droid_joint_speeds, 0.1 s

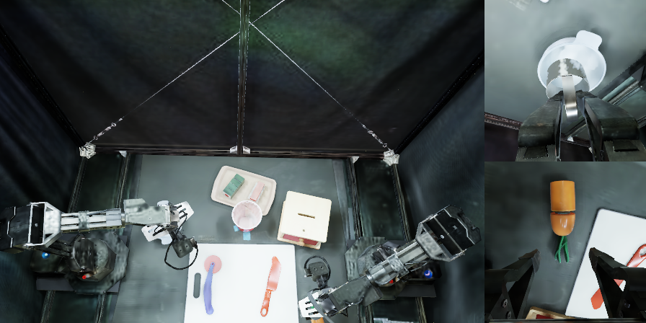R joints 30 -13 44 0 56 108, -135 -249 78, -1 3 -100, -22 97 3, 61. L joints 12 -11 28 11 77 63, 104 219 146, 17 12 -98, -59 81 0, 9. Camera -209 7 1225, 44 -1 -90, 2 -100 2

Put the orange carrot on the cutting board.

[0.00, 0.01, -0.01, 0.00, 0.00, 0.00, 0.00, -0.12, 0.00, -0.02, 0.03, 0.00, -0.03, 1.00]
